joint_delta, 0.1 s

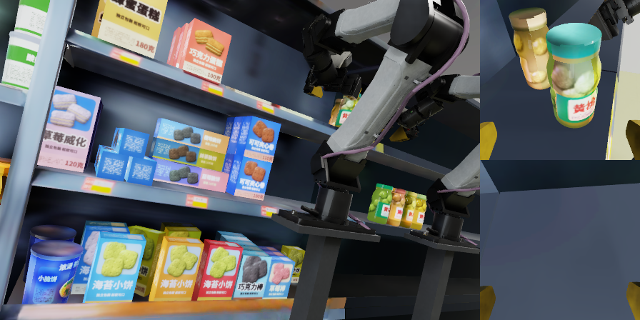R joints -19 53 65 -48 -15 -9, 277 -260 305, 82 0 -57, -2 -100 -2, 94. L joints -6 57 63 -37 57 30, 238 44 347, 37 -89 -29, -93 -37 -5, 93. Camera -401 646 91, 88 -47 1, -46 -86 23

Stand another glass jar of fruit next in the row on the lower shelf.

L558614573292679761501
